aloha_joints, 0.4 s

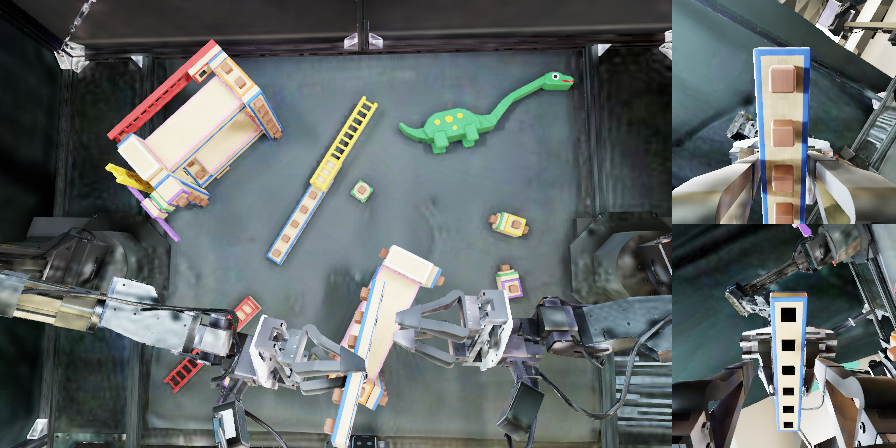R joints 18 -20 47 36 -33 -92, -75 -45 311, -1 100 0, -50 -1 -87, 52. L joints -18 -11 41 -11 -39 72, -120 11 329, -20 -97 13, -48 -1 -88, 29. Camera -6 5 862, 10 6 -99, 0 -100 -6
[-0.312, -0.186, 0.720, -0.197, -0.675, 1.250, 0.48, 0.320, -0.354, 0.821, 0.634, -0.574, -1.601, 0.85]

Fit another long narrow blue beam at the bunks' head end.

[-0.312, -0.186, 0.720, -0.197, -0.675, 1.250, 0.00, 0.330, -0.356, 0.827, 0.633, -0.578, -1.609, 0.87]
